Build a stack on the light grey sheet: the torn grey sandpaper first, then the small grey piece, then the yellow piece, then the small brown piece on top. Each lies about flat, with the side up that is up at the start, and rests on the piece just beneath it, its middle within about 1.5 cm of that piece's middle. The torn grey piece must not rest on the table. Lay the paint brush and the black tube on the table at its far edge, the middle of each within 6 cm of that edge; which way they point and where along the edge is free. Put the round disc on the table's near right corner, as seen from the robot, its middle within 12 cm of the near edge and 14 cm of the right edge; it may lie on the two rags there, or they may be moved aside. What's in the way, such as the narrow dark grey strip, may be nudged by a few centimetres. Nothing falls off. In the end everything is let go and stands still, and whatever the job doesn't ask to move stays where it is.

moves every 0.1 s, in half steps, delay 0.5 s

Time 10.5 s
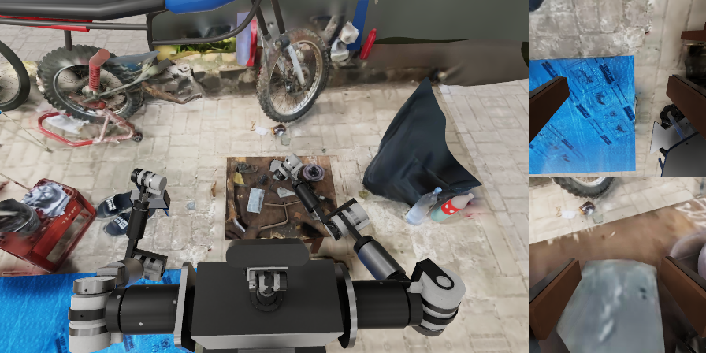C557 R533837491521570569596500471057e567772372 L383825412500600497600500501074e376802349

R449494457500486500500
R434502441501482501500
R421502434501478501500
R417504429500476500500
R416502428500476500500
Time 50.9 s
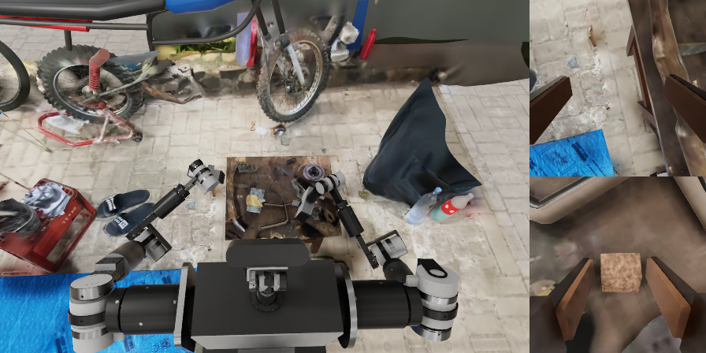C557 R540846422477597508534500594032e608802355 L441820454507593537598500481070e382784371

R500500500500500500492
R500500500500500500495
R500500500500500500495
R500490500500500500506
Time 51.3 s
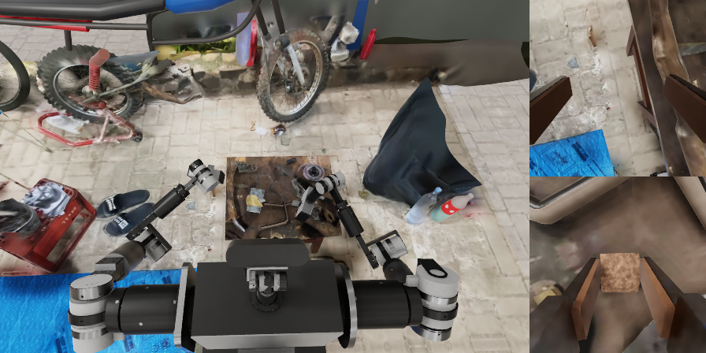C557 R540846422477597508534500594026e608802355 L441820454507593537598500481070e382784371

R500482500
R500478500
R500476500
R499478501
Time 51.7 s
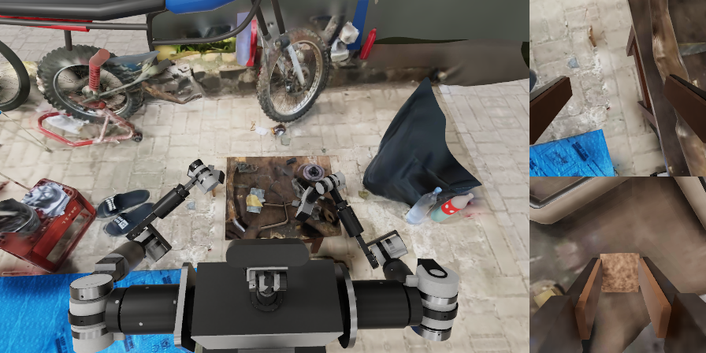C557 R540846422477597508534500594025e608802356 L441820454507593537598500481070e382784371

R499478501
R501488501
hold
hold
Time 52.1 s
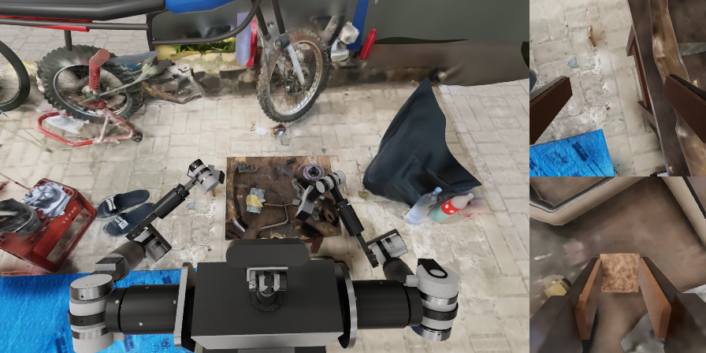C557 R541841421477597508534501594025e608801357 L441820454507593537598500481070e382784371

hold
hold
R491486503
R483472505
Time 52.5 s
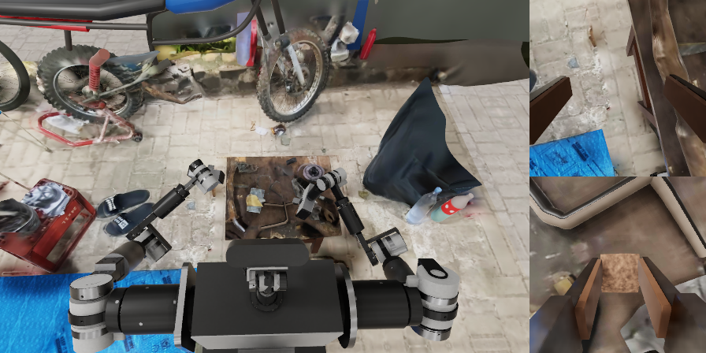C557 R541839422477597508534500594025e607800358 L441820454507593537598500481070e382784371

R457478516
R437490523
R417496528
R403498534
R396498535
R396498535
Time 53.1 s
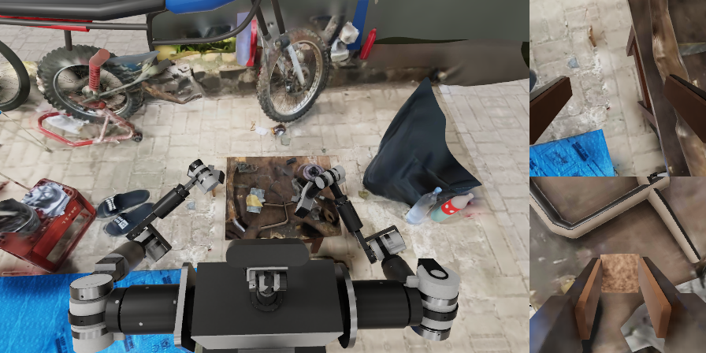C557 R536835423477597508534500594025e603797361 L441820454507593537598500481070e382784371

R397496534
R403496534
R418500527
R431500520
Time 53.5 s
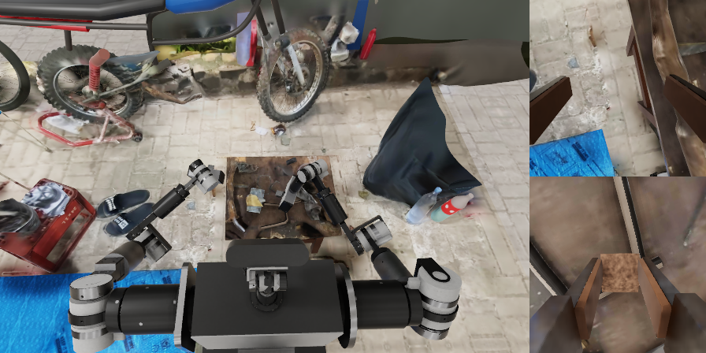C557 R516835431477597508534500594025e588788367 L441820454507593537598500481070e382784371

R451506515
R470510509
R484506504
hold
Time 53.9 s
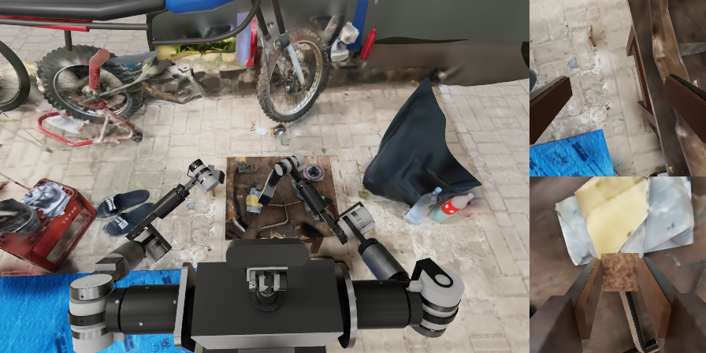C557 R496835438477597508534500594025e571775371 L441820454507593537598500481070e382784371

hold
hold
R500510503
R498520504
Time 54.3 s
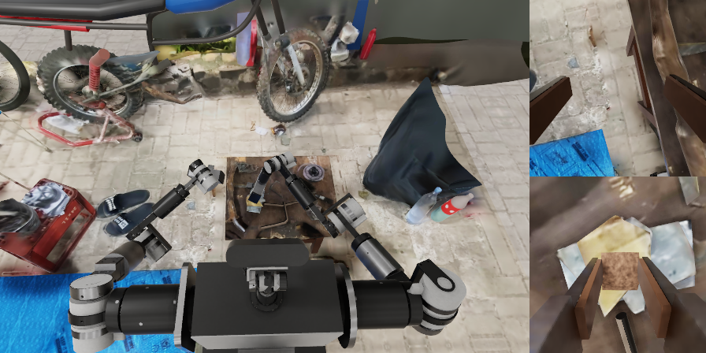C557 R488836440477597508534500594025e563767373 L441820454507593537598500481070e382784371

R500516500
R501512499
R500510500501500499506
R500506500
R500504500500500500518
